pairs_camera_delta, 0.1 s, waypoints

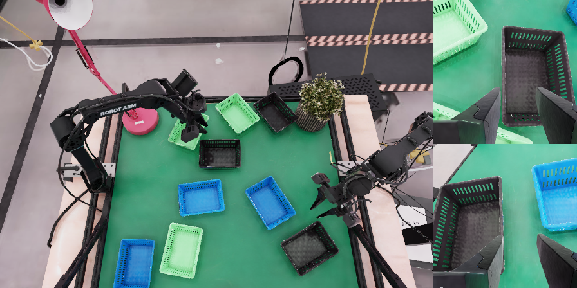R 316 213 863, -60 66 45, -43 -74 51, 27. L -42 -56 962, 62 45 64, -1 82 -57, 28. Camera 1005, -3 -40 -92

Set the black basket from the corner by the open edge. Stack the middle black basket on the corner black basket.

R: position x=+1 y=+3 z=+0 rotation rx=-0.1 ry=+0.7 rz=-0.9 grip=+1 | L: position x=+4 y=-3 z=+5 rotation rx=-0.4 ry=-1.5 rz=+0.7 grip=-1
